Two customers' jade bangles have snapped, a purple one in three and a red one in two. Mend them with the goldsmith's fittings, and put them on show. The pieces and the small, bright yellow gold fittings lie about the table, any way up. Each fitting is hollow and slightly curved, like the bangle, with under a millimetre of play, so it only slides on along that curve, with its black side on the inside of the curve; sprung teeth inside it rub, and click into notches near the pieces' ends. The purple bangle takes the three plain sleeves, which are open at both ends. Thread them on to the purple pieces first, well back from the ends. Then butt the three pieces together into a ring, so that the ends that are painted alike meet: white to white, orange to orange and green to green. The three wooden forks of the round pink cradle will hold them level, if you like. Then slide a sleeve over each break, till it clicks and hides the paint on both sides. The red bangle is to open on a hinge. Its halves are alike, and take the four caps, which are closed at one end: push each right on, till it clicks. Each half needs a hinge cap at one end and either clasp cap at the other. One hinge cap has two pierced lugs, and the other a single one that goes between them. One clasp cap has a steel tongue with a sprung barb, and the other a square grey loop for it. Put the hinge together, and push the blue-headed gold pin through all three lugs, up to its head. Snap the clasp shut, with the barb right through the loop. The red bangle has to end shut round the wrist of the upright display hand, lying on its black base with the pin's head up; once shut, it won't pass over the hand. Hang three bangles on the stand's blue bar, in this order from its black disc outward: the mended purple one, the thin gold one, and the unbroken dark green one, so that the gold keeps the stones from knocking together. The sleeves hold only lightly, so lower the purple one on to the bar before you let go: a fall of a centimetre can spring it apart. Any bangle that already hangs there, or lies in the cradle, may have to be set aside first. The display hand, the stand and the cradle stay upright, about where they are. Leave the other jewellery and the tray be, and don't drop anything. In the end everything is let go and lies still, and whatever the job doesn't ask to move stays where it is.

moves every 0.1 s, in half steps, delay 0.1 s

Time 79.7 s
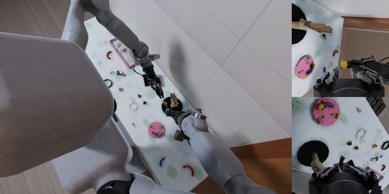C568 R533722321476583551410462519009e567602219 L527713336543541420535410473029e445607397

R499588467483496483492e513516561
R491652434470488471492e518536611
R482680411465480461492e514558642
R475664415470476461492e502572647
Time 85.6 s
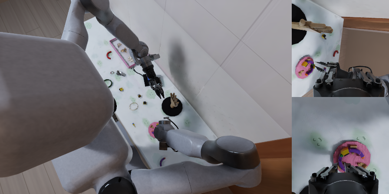C568 R529765300504597523400504503016e570621249 L527713336544540420534410474039e446606397

R501478496 L496502502
R500482497
R501484498
R501486498 Le525488490
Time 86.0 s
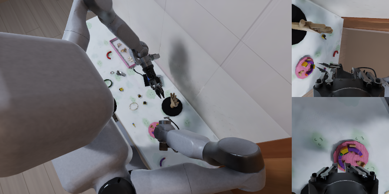C568 R528761300504597523400504503016e570618247 L527713336544541420535410473039e450604395

R501488498 Le529484488
R501490498 L498504499
R503490500
R504490498
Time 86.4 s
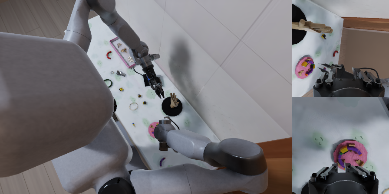C568 R528759299504597523400504503016e570616246 L527713336544541420535410473039e453602394

R501494498 Le514494493
Le514494493
hold
hold
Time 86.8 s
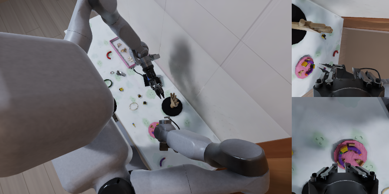C568 R528758299504597523400504503016e570615246 L527713336544541420535410473039e454601393

L493506499503502500500e499500502
L477526496509506502500e497504503
L455554490516512506500e496508505
L432576486522516508500e493514508
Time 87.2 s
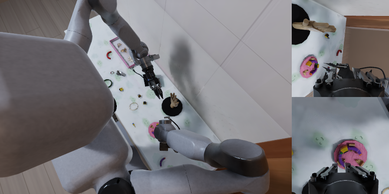C568 R528758299504597523400504503016e570615246 L523719336539547421535413465039e454602393

L417592486528520508500e489518509
L406602490532524506500e488522511
L400606496536526505500e485524511
L401606504540526503500e485524511
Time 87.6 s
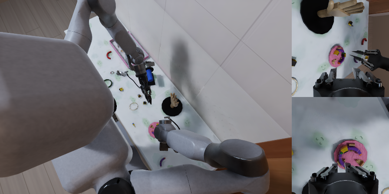C568 R528758299504597523400504503016e570615246 L504741336524568431530427438039e452606395

L410598512543528500500e482524511
L422588517542528494500e482526511
L442576521542524489500e481528510
L456562523542522486500e480528511
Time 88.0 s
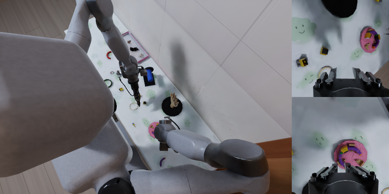C568 R528758299504597523400504503016e570615246 L489761343516588455512453413039e448611397

L476544519538520480500e478528510
L495526515534516476500e479526509
L508512509531510477500e481526507
L519498506527506475500e481524507
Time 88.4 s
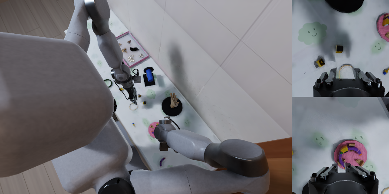C568 R528758299504597523400504503016e570615246 L488768350528594479495480402039e445616399

L525486498522504474500e482522506
L527480497518502476500e483520504
L523476491513500479500e486516504
L519476493509498481500e487512502
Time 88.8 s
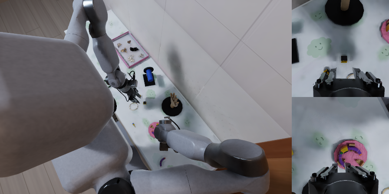C568 R528758299504597523400504503016e570615246 L494764352544589493491496400039e442619400

L514480493506498487500e490510502
L504490495502498494500e493506502
L502496494e496504502
L501498496
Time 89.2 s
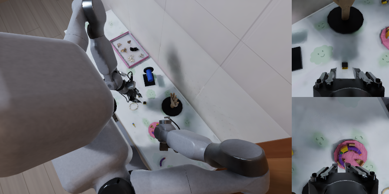C568 R528758299504597523400504503016e570615246 L496762351550587496492500400039e440621400

L501498496
L501498496
L501498496
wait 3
R505502491499508502500e503506487
R513508466498530506500e510516455
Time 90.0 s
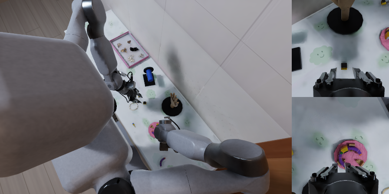C568 R529758299505597523400504506016e570616242 L496761351550587496492500400039e440621400

R518518433495554512500e513530418
R517526398491574516500e510540387
R513530371487584515500e502542369
R501530355481584516500e491540367
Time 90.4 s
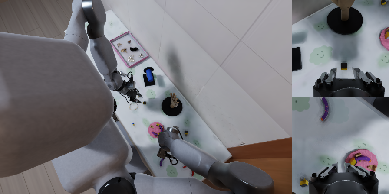C568 R534763279506599515416497554016e571622224 L496761351550587496492500400039e440621400

R484526357478578516500e480534377
R479518381481562513500e477524401
R481508428488536508500e483514440
R490502472496512502500e493506478
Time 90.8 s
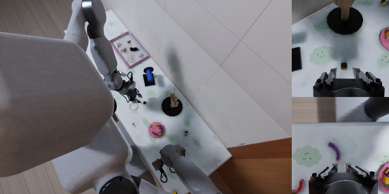C568 R532766255500600500448501586016e568627204 L496761351550587496492500400039e440621400

R495500496
hold
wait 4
R496510499500502500506 L503514500501500498500
R494518498500502500506 L508526499500500497500
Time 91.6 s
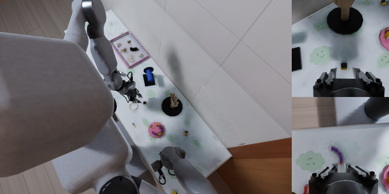C568 R531767254501600500450501586017e568628203 L496762350550586496492500400039e441622400

R496520502500500500505 L510534501500502497500
R499520504 L511534502501502496500
R500510506 L506522502
R502510504e507496525 L506518502
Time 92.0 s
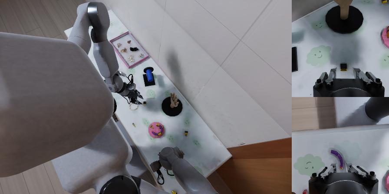C568 R530771253500600499450501586022e569630205 L498768350552585495492500400039e444628400

R503512505e509494532 L511518502500500497500
R504512501 L511520502
R503506503 L506514502
R502506501 L507510501
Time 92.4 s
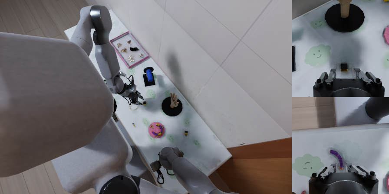C568 R530773254501600499450501586022e570630209 L499771350553585495492500400039e445631400

R500506503 L507510501
R500508503e504496522 L507510501
R500508503e506494526 L509510502
R504506501 L509510502
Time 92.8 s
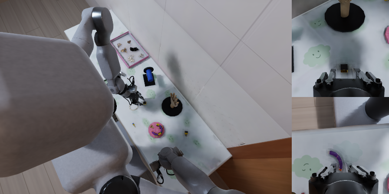C568 R530774254500600500450501586022e570631211 L500773350553585495492500400040e447632399

R504506501 L509510502
R503504503 L506506500
L503504500
Re502494513
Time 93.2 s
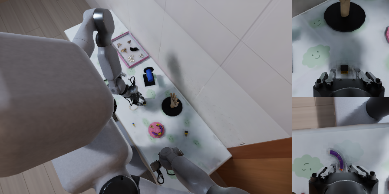C568 R530775254501600499450501586022e570630212 L501774350553585495492500400040e448633399

Re502494513 L503502503
L503500503
L503500503
hold
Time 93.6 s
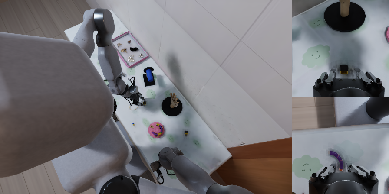C568 R530775254500600499450501586022e571630214 L501774350553585495492500400040e448633399

hold
hold
hold
R500500500500502500478 L502500501500500500460
R500500500500502500478 L502500501500500500460
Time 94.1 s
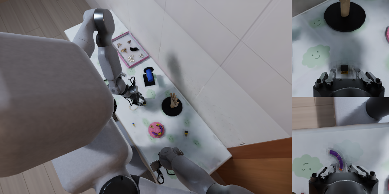C568 R530775254501600500450501587013e571630214 L501774350553585495492500400028e448633399

R500500500500500500488 L500500500500500500472
R500500500500500500493 L500500500500500500483
R500500500500500500493 L500500500500500500483
R500500500500500500493 L500500500500500500483
R499464502 L500472500
R499428504 L500444500
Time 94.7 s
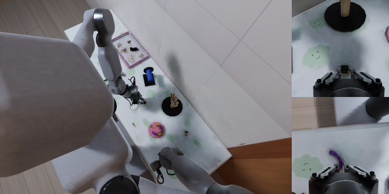C568 R530772254501600499450501587009e571628213 L502772350553585496492500400018e447631399

R493430520503486497493 L505434497505508494490
R489448531504474495493 L507438495509514489490
R488466532502472494493 L505456494513518488490
R491476532502476494493 L507472495515520486490
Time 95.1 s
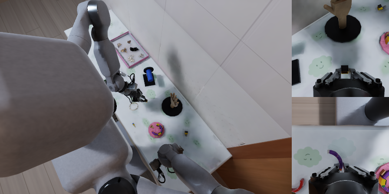C568 R530761259504600501439502579009e570621214 L504760350559581496483508402018e445624400

R491480535502476494493 L507480492515522486490
R493480536504474493493 L508480494516522488490
R490480536504474493493 L507482492516522488490
R490482533502474494493 L508482494515522486490
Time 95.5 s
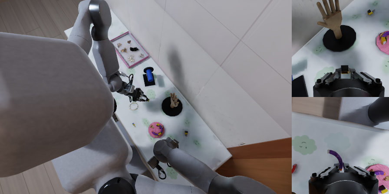C568 R528757265509600504426504567009e571618223 L507755349567574495469522408018e447623399

R491482535502474494493 L507482495513520488490
R494480534502476494493 L510482498516520488490
R493480536504476495493 L510482498517520486490
R493480536504474493493 L508482497517520486490
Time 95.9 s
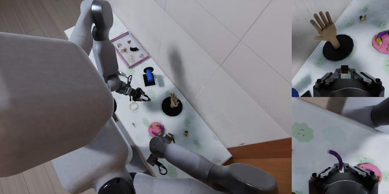C568 R527754272511599508415506553009e571616231 L510751348573567492458536417018e449622399

R491480535504474493493 L507484498516522488490
R488482535502474494493 L507484498516522488490
R492482533502476494493 L511482502517520486490
R493480536504476493493 L511482499515520486490
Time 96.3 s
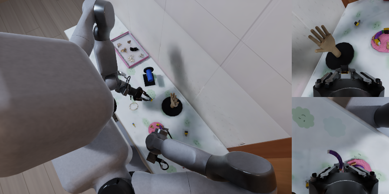C568 R525750279514598512407509536009e570613239 L512747347579561488450550429018e451621398

R493480536504476493493 L511482499516522485490
R491480535504474495493 L511484502517522486490
R494480534502474494493 L510484501516520488490
R491480535502474494493 L511480502517520486490
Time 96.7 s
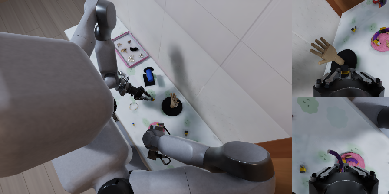C568 R524747286516597516403513519009e569609246 L515743346582554481446563444018e453620397

R491480537504474493493 L510482501517520486490
R491482535504476493493 L511482499517522486490e496494502
R491482535504476495493 L511482499516522485490e493494502
R491480535504476495493e495490509 L515480505516520485490
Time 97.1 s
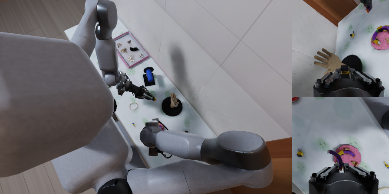C568 R522743293517596521401517502009e566606252 L517738344584547473446574461018e455619397

R493480536504476493493e496494507 L513482503517520486490
R491480535504474493493 L513480501517520486490
R491482535502474494493 L511480499516520485490e493492502
R491480535502476494493 L513480501516522485490e490492502
